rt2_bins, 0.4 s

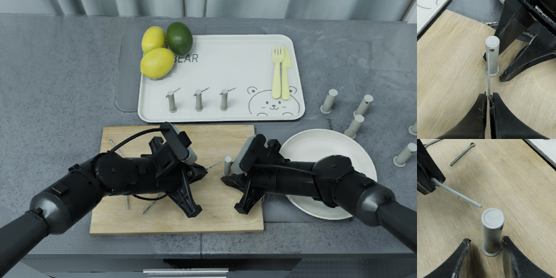R 324 -20 33, 33 70 -63, 91 -42 0, 25. L 305 40 74, 38 -61 -70, -86 -52 -1, 2. Camera 5 11 705, 51 2 -86, 3 -100 -1

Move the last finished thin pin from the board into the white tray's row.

0 128 128 128 128 128 128 189 128 128 128 128 128 128 255
